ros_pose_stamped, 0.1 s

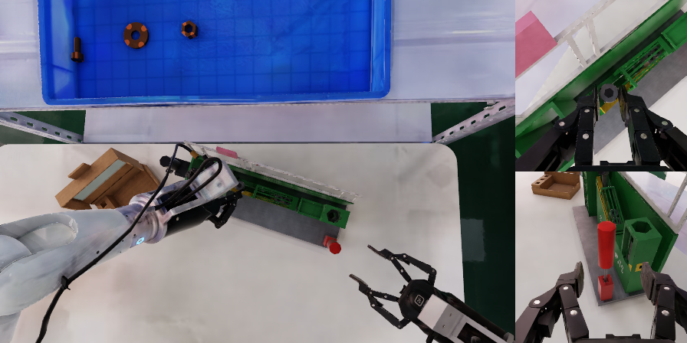R 372 -125 163, 46 79 -40, 87 -50 1, 56. L 509 125 165, 29 -41 -87, -82 -58 0, 19. Camera 470 4 870, 10 11 -99, 5 -99 -11
right_pose: {position: {x: 0.3719, y: -0.1254, z: 0.1632}, orientation: {x: -0.724, y: -0.421, z: -0.474, w: 0.272}}
right_gripper: {position: 0.0562}
left_pose: {position: {x: 0.5090, y: 0.1254, z: 0.1650}, orientation: {x: 0.858, y: -0.444, z: 0.231, w: 0.118}}
left_gripper: {position: 0.0192}

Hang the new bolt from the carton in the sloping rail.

right_pose: {position: {x: 0.3577, y: -0.1522, z: 0.1625}, orientation: {x: -0.723, y: -0.421, z: -0.475, w: 0.274}}
right_gripper: {position: 0.0594}
left_pose: {position: {x: 0.5078, y: 0.1250, z: 0.1619}, orientation: {x: 0.858, y: -0.445, z: 0.230, w: 0.118}}
left_gripper: {position: 0.0000}
